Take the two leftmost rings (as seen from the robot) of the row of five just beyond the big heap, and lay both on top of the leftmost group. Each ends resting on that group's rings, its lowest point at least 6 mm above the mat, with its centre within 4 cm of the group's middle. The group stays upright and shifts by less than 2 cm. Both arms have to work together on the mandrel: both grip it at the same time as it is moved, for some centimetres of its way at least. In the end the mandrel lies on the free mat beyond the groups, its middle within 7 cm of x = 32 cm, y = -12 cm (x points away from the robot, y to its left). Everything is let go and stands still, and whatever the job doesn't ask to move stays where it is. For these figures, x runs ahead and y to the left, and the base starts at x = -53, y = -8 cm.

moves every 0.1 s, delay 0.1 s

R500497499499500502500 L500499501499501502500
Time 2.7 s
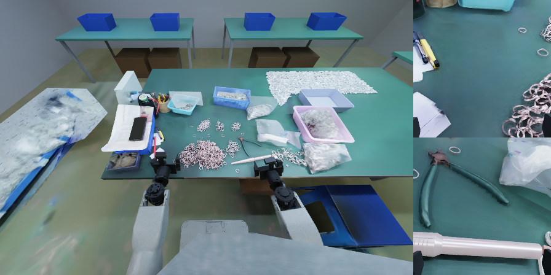C555 R571654322499538592595473513089e583637164 L446646326499533595600501501089e453640166 E500555

R502495498498500503500 L502500501498502504500
R502488497497498506492 L502498503497505509500
R504482496496498509492 L504496505496508512500
R504478496495498510488 L504495506496509514494
R502477495495498511493 L502494506496509515494
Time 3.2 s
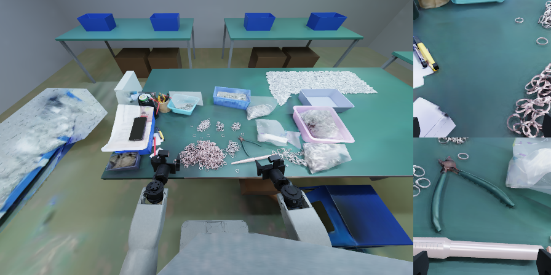C555 R571648321489544589597487519077e584637165 L446645327501538592598518491087e442640169 E500555

R502479496496496509491 L503495506496509516493
R503482496496495507495 L502494506496509516500
R502490497497492504495 L502494507495510516500
R504495498499490501500 L502493507495510516500
R504499498499488499500 L502493507496509516494
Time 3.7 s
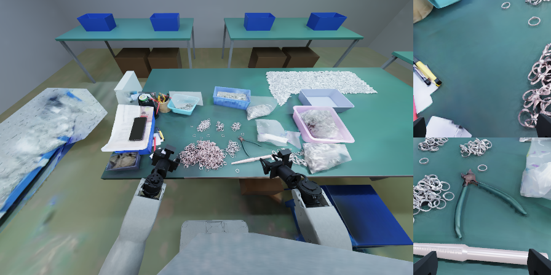C555 R570639319471546584595501532066e591636167 L447643329505547588586542473080e421637177 E500555

R505502497499488497500 L502494506496509515494
R504503498499488497500 L502495506496509515494
R504503498499487498500e541486508 L500493507496509516500
R505503498499487498494e541485509 L500492507496509516500
R507502498499488497494 L500492507496509516500e467485530
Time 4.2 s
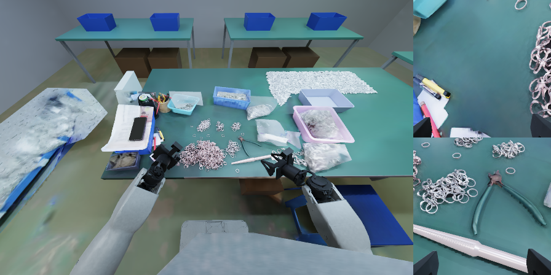C555 R570639318452547574584500554063e609631171 L448640332505556583567560456072e400630190 E500555

R505502498499488497495 L500492508496509517494e471485531
R503502498499488498500 L500493508497508516494
R505502499499488498500 L502494507496509514494
R506501500500488498500 L497492509496509515500
R506501500500488497500 L498492510493509513494
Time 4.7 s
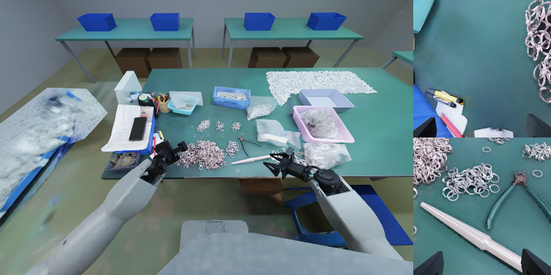C555 R570638316437549561569499573058e624624177 L450638333502564577540570440064e385621206 E500555

R505501499499487497500 L499493511491509511500e484483536
R504501499499487498494 L501494513490509508494
R505501501500488498494 L503497510488511507500
R503502500500488498495 L498494514487511508494
R503502499499488498500 L499493515487511508500e499489539
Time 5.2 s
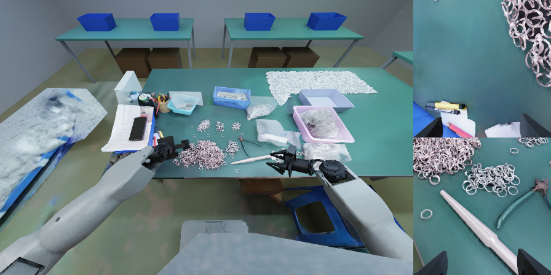C555 R571638315426550544549498587051e636618186 L450638336504578562519561423054e377612223 E500555

R504501500499488498500 L502495514485512508494e505494539
R505500501500488498500 L503494516487511507500
R504500501500487498500 L507495513486512506494
R504501500500487499500 L506495513486512507500e511495539
R504500501500488499494 L504494515486512507494e512495538
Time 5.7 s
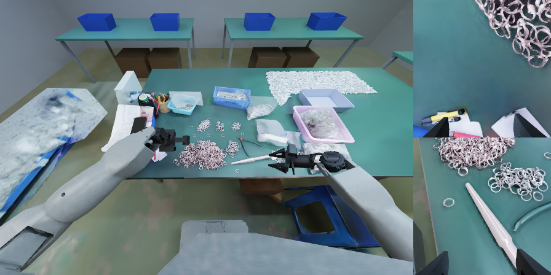C555 R571637313418552523526498597050e643612196 L450638339502593538495538408045e377606239 E500555

R505500501500489498494 L507494516488512506500
R504500501500488498495 L508498511490514504495
R504499501500488498500 L507500509492515503500
R504499503500488498500 L506503505493516502500e499485519
R504498502500488499500 L506506502493517502500e496483517
